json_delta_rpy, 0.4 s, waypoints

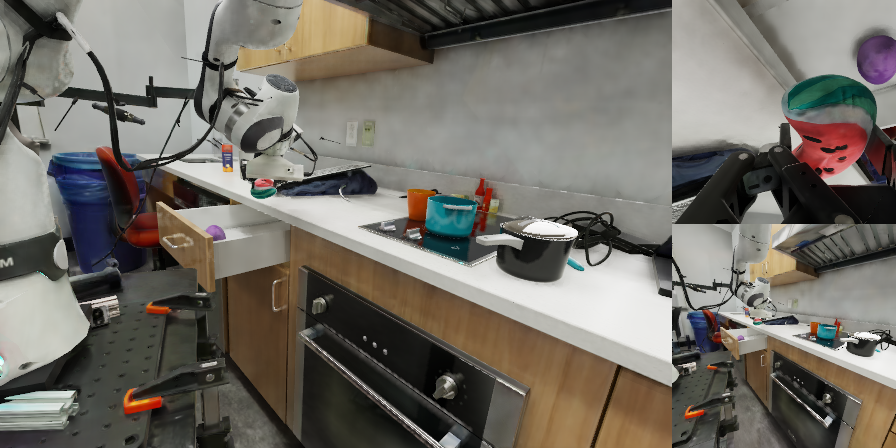R 383 496 64, 1 66 -75, -99 9 7, 57. Camera 214 -458 229, 37 89 -27, 93 -37 6

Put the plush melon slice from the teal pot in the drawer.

{"arm": {"position": {"x": -83.1, "y": 17.0, "z": -127.1}, "rotation": {"roll": -11.8, "pitch": 6.1, "yaw": 7.6}, "grip": 0.19}}
